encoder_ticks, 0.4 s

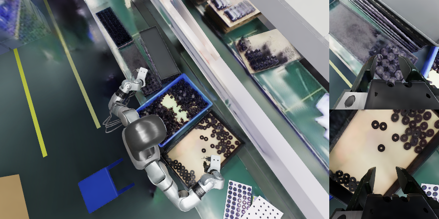R joints -29 -68 5 -4 8 48 75, 270 -264 90, 24 32 -92, 78 -62 -1, 45. L joints 15 48 53 -19 -94 62 47, 182 406 88, 52 45 -73, 65 -76 0, 49. Camera 79 -69 984, 12 24 -96, 88 -47 0
1716,1279,2108,1999,2142,2593,2902,45,2215,2599,2649,1828,979,2757,2586,49

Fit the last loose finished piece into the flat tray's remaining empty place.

1716,1279,2108,1999,2142,2593,2902,46,2383,2461,2854,1585,947,2817,2451,82
